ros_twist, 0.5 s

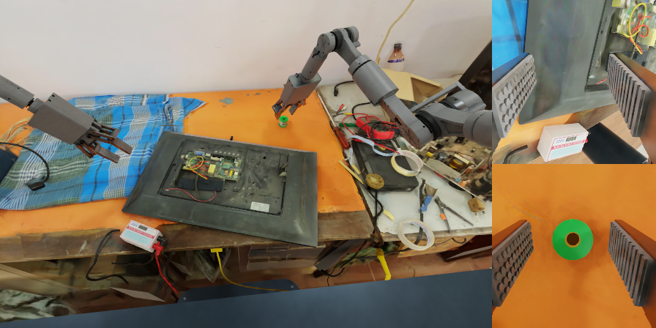R 720 -218 56, 32 12 -94, 35 -94 0, 53. L 511 298 129, -6 -59 -81, -3 -81 59, 51. Base. Head -6 53. Camera 61 -5 634, 60 -6 -80, -10 -100 1

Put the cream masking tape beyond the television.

right_twist: {linear: {x: 0.002, y: 0.001, z: 0.047}, angular: {x: 0.00, y: 0.00, z: 0.00}}
right_gripper: {position: 0.054}
left_twist: {linear: {x: 0.000, y: 0.000, z: 0.000}, angular: {x: 0.00, y: 0.00, z: 0.00}}
left_gripper: {position: 0.054}
cmd_vel: {linear: {x: 0.000, y: 0.000}, angular: {z: 0.000}}
head: {pan: 0.00, tilt: 0.00}
